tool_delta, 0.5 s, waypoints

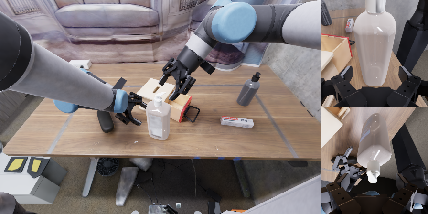R 17 345 414, -57 79 -24, 38 0 -92, 84. L -77 484 418, 83 51 -24, -28 -1 -96, 85. Camera 601, -1 72 69, 100 1 0

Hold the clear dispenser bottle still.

R500502550500500500466 L519499558500510501500
